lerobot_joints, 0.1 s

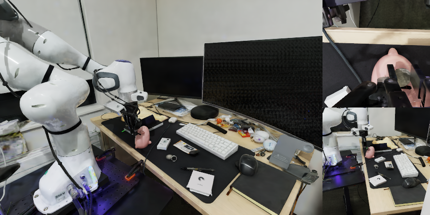R joints -53 -51 74 -174 70 129 -36, 275 -11 96, 3 -1 -100, 19 98 0, 23. Camera -214 -557 488, 75 56 -35, 59 -81 -4
{"j1.pos": -53.0, "j2.pos": -51.4, "j3.pos": 74.1, "j4.pos": -173.7, "j5.pos": 70.2, "j6.pos": 129.5, "j7.pos": -36.1, "grip.pos": 26}

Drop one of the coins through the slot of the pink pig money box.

{"j1.pos": -54.2, "j2.pos": -49.3, "j3.pos": 75.9, "j4.pos": -173.7, "j5.pos": 72.3, "j6.pos": 132.1, "j7.pos": -37.5, "grip.pos": 15}
